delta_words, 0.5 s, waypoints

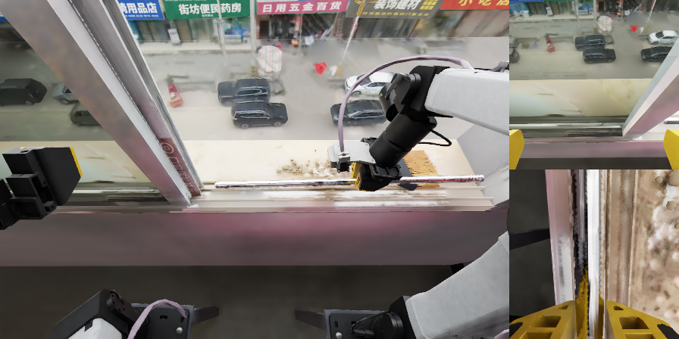R 229 488 239, -20 97 -14, 0 14 99, 16. L -268 232 146, 0 56 83, 100 0 0, 94. Camera 548, -1 88 48, 100 1 0

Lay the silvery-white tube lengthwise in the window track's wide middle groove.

R right 4 down 11 near 10 tipaway 2 tipleft 1 close 16 L right 0
